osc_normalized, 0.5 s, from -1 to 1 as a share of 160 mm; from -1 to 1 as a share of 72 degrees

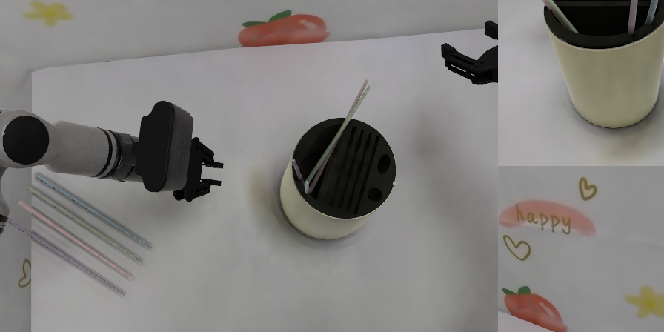R 430 -326 260, 79 21 -58, 27 -96 1, 62. L 359 49 138, -6 -57 -82, -93 32 -15, 19. Camera 183 34 902, 22 -5 -97, -22 -98 0

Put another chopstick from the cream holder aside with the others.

[0.000, 0.000, 0.000, 0.000, 0.000, 0.000, -1.00, -0.300, -0.098, 0.579, -0.326, 0.125, 0.164, 0.36]
